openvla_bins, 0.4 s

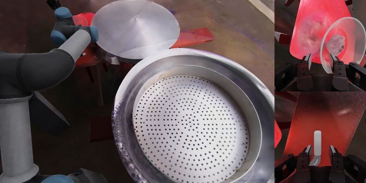R -378 -257 1114, 0 49 87, 53 74 -41, 34. L -536 -550 1179, 38 66 65, 73 23 -65, 37. Camera 864, 0 -48 -88

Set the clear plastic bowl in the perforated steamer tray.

176 142 65 128 128 128 102 137 150 146 128 128 127 92
